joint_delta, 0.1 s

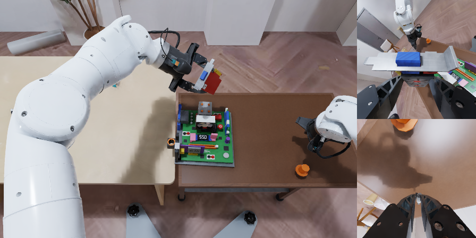R joints 5 -32 -34 -88 -32 -16 51, 497 -381 73, 30 -22 -93, 50 86 -4, 10. L joints -8 -70 36 -45 -64 -48 -57, 558 5 254, -4 -82 -57, -67 44 -59, 53. Camera 85 64 814, 51 3 -86, 5 -100 0

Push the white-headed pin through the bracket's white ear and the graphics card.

R551515507458491411501490 L500500500500500500500459
